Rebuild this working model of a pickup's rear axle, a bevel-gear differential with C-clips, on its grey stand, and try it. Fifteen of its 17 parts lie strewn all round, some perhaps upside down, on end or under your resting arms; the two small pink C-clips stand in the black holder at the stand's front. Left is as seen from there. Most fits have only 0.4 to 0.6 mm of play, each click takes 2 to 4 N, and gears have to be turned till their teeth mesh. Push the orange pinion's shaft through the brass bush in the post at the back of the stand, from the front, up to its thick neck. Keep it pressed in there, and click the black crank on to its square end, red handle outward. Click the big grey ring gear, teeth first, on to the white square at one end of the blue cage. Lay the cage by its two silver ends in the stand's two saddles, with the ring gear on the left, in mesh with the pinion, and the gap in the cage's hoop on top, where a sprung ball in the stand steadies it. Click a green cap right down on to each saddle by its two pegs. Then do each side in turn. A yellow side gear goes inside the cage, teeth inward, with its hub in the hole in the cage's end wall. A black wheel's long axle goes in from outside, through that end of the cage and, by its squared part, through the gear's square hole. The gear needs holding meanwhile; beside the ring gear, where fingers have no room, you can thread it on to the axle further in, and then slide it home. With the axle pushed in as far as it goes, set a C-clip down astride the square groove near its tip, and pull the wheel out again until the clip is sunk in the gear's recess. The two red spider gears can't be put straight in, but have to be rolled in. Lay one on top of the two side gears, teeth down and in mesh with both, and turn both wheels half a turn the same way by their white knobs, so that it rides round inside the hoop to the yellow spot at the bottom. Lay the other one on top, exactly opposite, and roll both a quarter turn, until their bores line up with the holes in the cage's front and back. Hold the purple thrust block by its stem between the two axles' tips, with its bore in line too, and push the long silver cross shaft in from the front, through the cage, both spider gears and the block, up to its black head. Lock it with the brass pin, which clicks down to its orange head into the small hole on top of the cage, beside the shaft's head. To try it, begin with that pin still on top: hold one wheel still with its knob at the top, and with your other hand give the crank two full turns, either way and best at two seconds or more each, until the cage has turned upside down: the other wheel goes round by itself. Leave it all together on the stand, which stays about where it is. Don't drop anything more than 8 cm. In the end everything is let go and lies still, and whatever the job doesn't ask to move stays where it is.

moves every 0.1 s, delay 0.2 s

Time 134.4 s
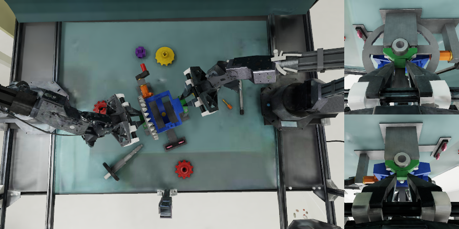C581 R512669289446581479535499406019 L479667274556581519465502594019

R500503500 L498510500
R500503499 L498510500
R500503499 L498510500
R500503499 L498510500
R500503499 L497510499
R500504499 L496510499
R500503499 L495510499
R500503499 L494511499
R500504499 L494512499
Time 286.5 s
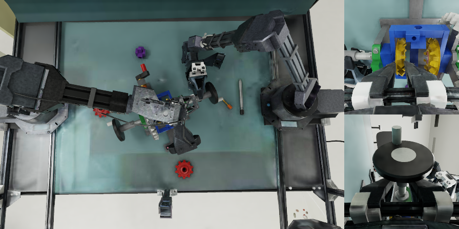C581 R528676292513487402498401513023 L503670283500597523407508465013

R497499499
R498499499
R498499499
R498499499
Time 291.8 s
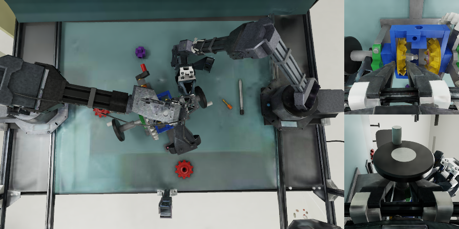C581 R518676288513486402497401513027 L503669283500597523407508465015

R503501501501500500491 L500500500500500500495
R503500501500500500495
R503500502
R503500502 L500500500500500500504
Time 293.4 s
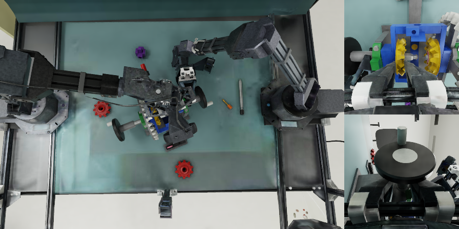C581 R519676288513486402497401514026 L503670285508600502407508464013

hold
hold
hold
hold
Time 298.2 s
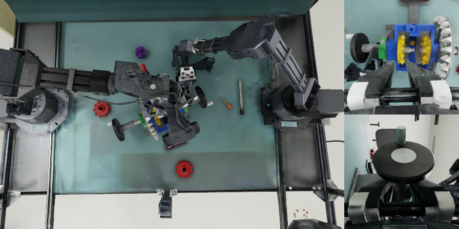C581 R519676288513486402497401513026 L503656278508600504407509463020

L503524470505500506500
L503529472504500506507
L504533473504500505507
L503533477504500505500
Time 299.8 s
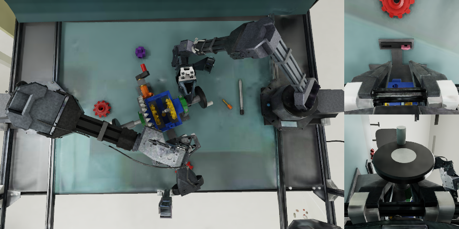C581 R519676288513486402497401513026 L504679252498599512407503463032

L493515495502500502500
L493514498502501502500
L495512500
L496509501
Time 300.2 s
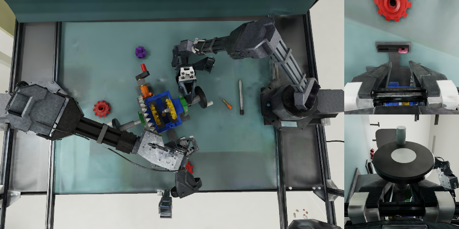C581 R519676288513486402497401514026 L503681250498599513407503463032

L496509500
L496509500
L496508500
L497505500
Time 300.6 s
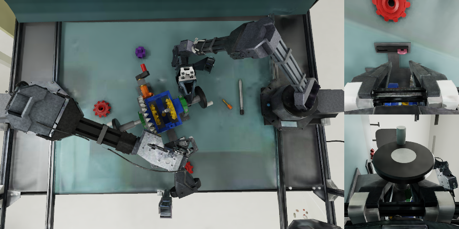C581 R519676288513486402497401514026 L503682250497599514407502463032

L498503500
hold
hold
hold
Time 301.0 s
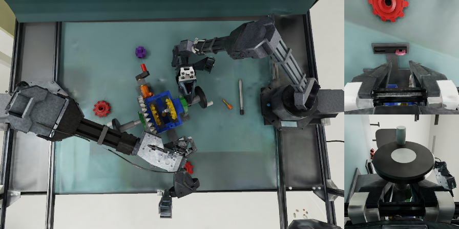C581 R519676288513486402497401514026 L502683250496599514407502464032

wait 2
L500502500
L500506500
L500506501
L499507501
L500507502500499500500
L500507501
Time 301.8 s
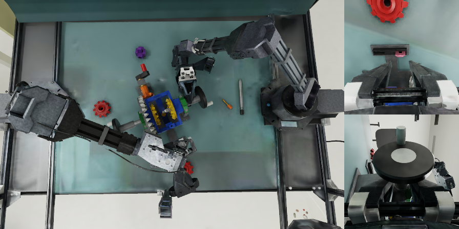C581 R519676288513486402497401514026 L502685250496599514407502464032

L500507502
L500508502
L501508502
L501507502
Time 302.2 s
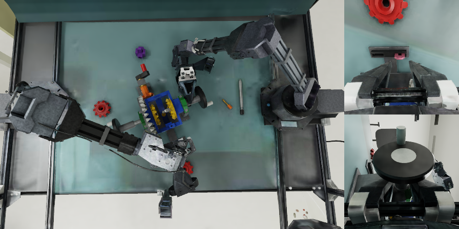C581 R519676288513486402497401514026 L502688250496599514407501463032

L500507503501499501500
L500507503
L500507503
L501506502
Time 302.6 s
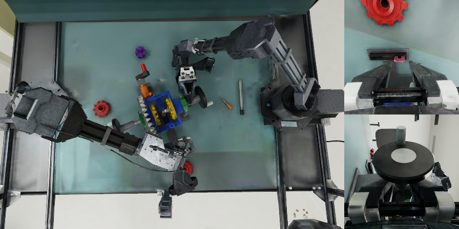C581 R519676288513486402497401514026 L501690251495599515407501463032

L501506502
L501507504
L500508503
L500506503
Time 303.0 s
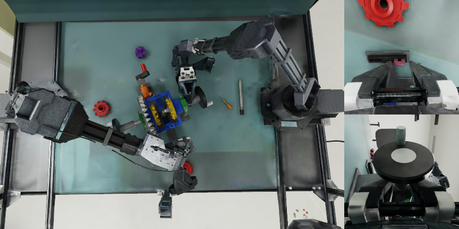C581 R519676288513486402497401514026 L501692251495599515407501463032

L500504503
L501501503
L501500503
L501500503
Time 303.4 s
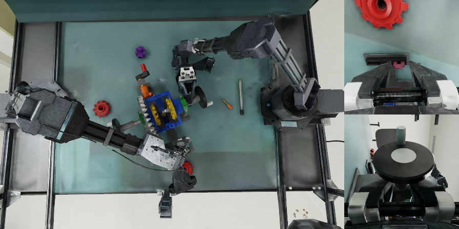C581 R519676288513486402497401514026 L501694251495599515407501463032

L500500503
L501499502
L501500502
L501499502
L501499502
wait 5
L501499500500499500478
L500500500500500500478
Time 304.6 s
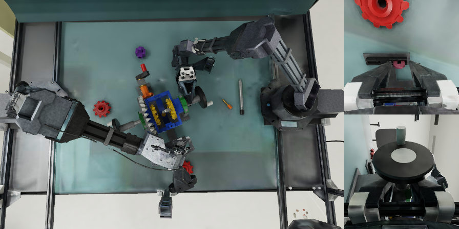C581 R519676288513486402497401514026 L501694251495599515407501463028

L501500500500500500487
L500500499500500500490
L500500499500500500490
L500500499500500500490
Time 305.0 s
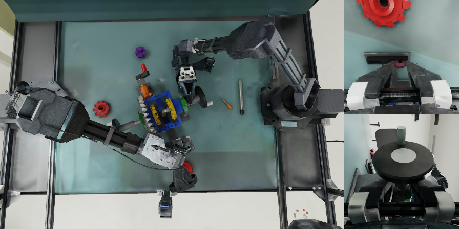C581 R519676288513486402497401514026 L501694252495599515407501462021

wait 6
L503483500
L506465500
L510451500499502499490
L514444501498503498490
L510438505498507498490
L504437509499510498490
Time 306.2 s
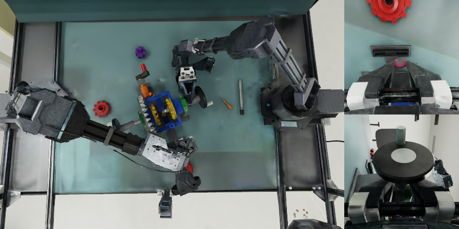C581 R519676288513486402497401514026 L504683251494599516407500464021

L500442512499515497490
L498447514499518497490
L497458516499520498490
L496466518499520498490
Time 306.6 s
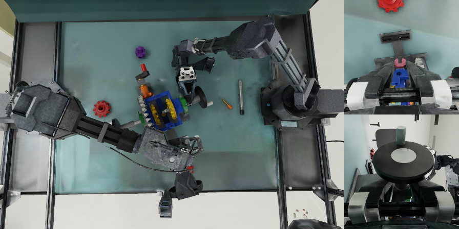C581 R519676288513486402497401514026 L504665254496599516401499484021

L496476519499520498490
L495485518499521498490
L494491518499521499490
L493493518500521499490
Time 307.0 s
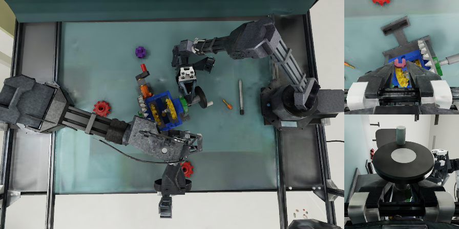C581 R519676288513486402497401514026 L504659259501599515400499508021

L493493518500521499490
L493494518500521499490
L493494518499521499490
L494495518499521499490
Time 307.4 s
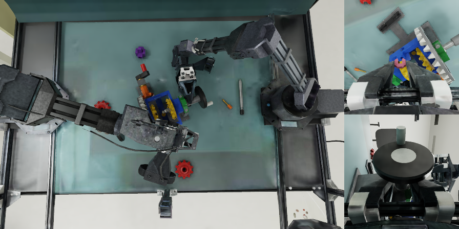C581 R519676288513486402497401514026 L502659264505599514406499535021

L493495518499520499490
L493496517499520499490
L493497517500521500490
L493496516500521499490
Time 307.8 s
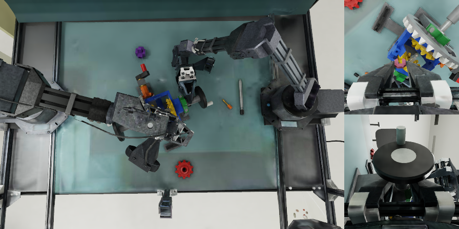C581 R519676288513486402497401514026 L500658270508599512419500558021

L493497517500521500490
L492497516499521500490
L493498517499520500490
L492499517499520500490
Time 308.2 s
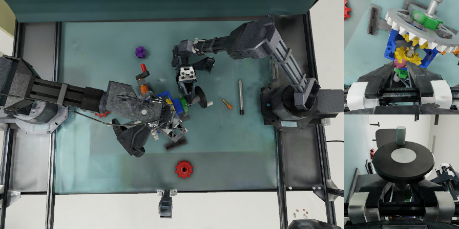C581 R519676288513486402497401514026 L499658275511599509438499579021

L492504515500519500490
L493509515500517500490
L494514510499510500490
L496515505499504500490
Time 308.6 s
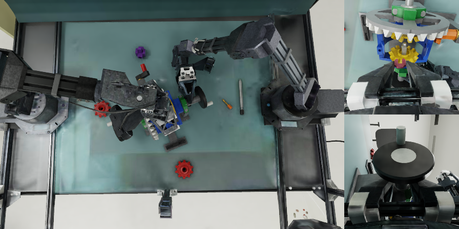C581 R519676288513486402497401514026 L497660280513599506461500592021

L496515502
L497513501
L497512501
L497512501
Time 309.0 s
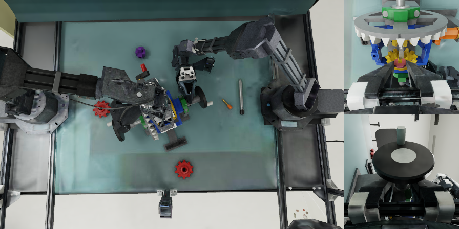C581 R519676288513486402497401514026 L497663281514599505462501593021

L497513501
L496514501
L496515501
L496513501
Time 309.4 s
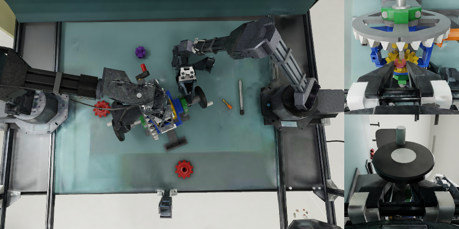C581 R519676288513486402497401514026 L497666281515599505463501593021

L496510502
L496508502
L496508502
L496508502
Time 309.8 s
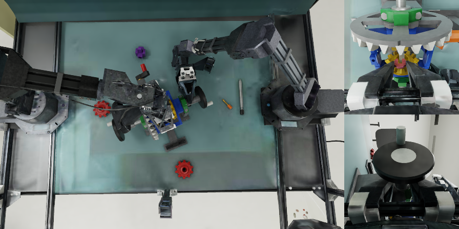C581 R519676288513486402497401514026 L497666281515599505463501593021

L497508502
L497506502
L498503501
L499502500
hold
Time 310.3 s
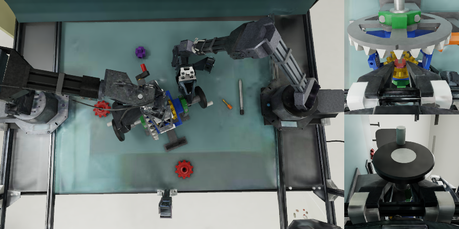C581 R519676288513486402497401514026 L496668281513599505463500593021

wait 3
L500501500
L499503500
L499503500
L499503500
L500502500
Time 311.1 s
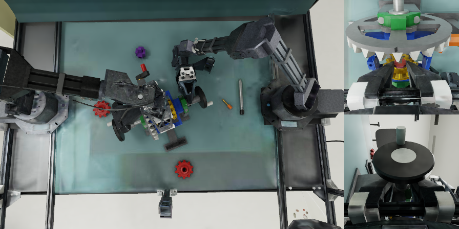C581 R519676288513486402497401514026 L496669281513599505463500593021

L500504500
L501503500
L500504500
L500504500
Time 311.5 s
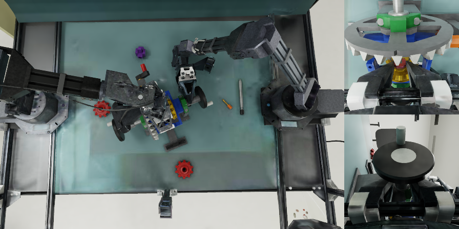C581 R519676288513486402497401514026 L496670281513599505463500593021

L500504500
L500502500
hold
hold
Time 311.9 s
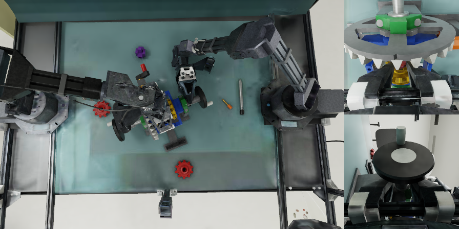C581 R519676288513486402497401514026 L496672281513599505463500593021

hold
L500502500
L500504500
L500505500
L500507500
L500509500
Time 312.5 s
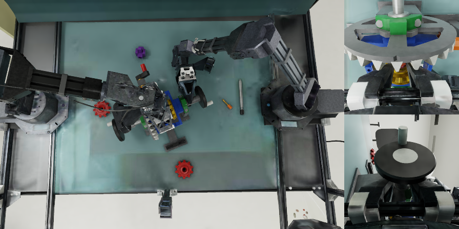C581 R519676288513486402497401514026 L496672281513599505463500593021

L500500500
hold
hold
hold
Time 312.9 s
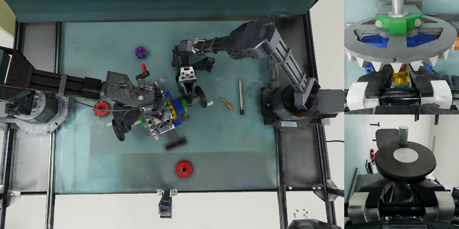C581 R519676288513486402497401514026 L496672281514599505463500593021

L500500500
L500499500
L500497500
L501496500
L501497500
L502498501
L502498501
L503498501
L503498501
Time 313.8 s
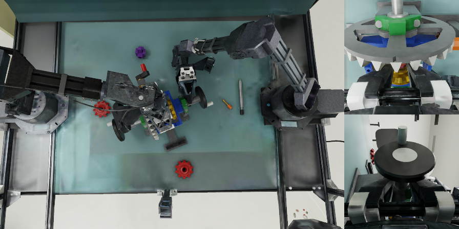C581 R519676288513486402497401514026 L496672281513599505463500593021

L503498501
L503497501
L503497501
L502498501
L501499501
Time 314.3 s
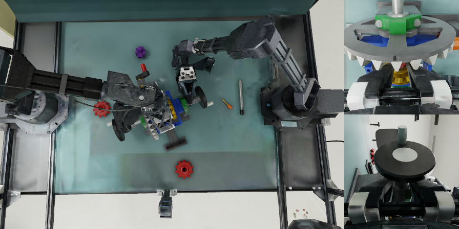C581 R519676288513486402497401514026 L496672281513599505463500593021

hold
L501499500
hold
L501498499
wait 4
L500502500
L500505500
L500507499
L499510500
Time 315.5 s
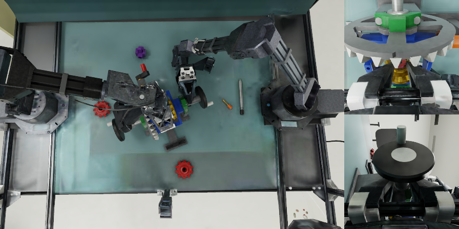C581 R519676288513486402497401514026 L497672281514599505463501593021

L497510500
L497511500
L497510500
L496507500
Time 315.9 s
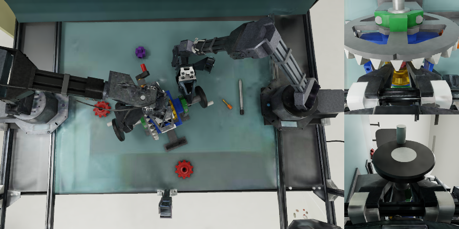C581 R519676288513486402497401514026 L497673281514599505463501593021

L496505500
L496504500
L496504500
L496504500
L497503500
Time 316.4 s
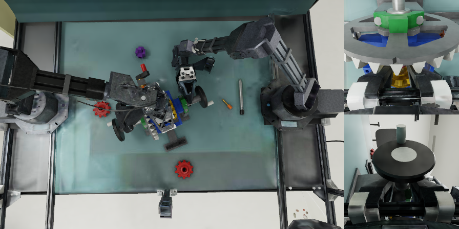C581 R519676288513486402497401514026 L497674281514599505463501593021

L498502500
hold
hold
hold
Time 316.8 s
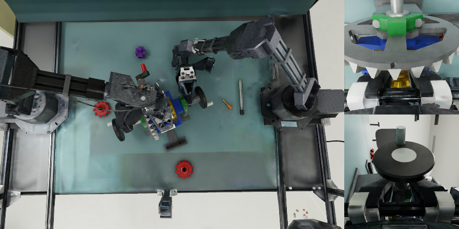C581 R519676288513486402497401514026 L497675282514599505463500593021

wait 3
L500501500
L500502500
L500504500
L500504500
L500504500
L500504500
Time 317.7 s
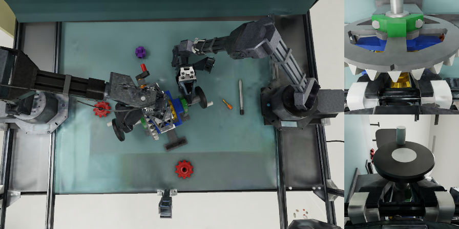C581 R519676288513486402497401514026 L497676282514599505463501593021

L500503500
L500503500
L500503499
L500503500
L500500500
L500500500
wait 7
L501500500500500500514
L501501500500500500509
L501499499500500499505
